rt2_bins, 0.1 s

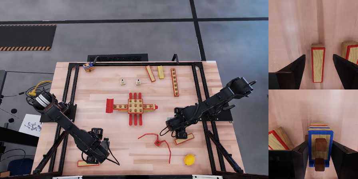R -96 -253 48, -1 0 -100, 100 -6 -1, 31. L -216 223 71, 0 0 -100, -100 6 0, 49. Camera -301 15 1024, 42 0 -91, -1 -100 0

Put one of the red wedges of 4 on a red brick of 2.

0 128 128 128 128 128 128 255 128 128 124 128 128 128 98
